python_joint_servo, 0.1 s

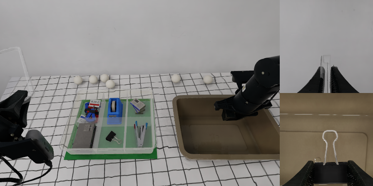R joints 10 94 -59 -3 47 10, 333 -251 101, 20 0 -98, 2 -100 0, 32. L joints 5 40 -9 20 -29 70, 267 283 269, 100 -6 0, 0 0 -100, 6. Camera 13 18 546, 69 2 -73, 0 -100 -3
right.servo_j([0.171, 1.637, -1.036, -0.059, 0.824, 0.178])
right.gripper.move(0.032)
left.servo_j([0.083, 0.698, -0.151, 0.340, -0.499, 1.230])
left.gripper.move(0.006)

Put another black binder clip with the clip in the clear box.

right.servo_j([0.227, 1.621, -1.084, -0.065, 0.887, 0.208])
right.gripper.move(0.026)
left.gripper.move(0.000)
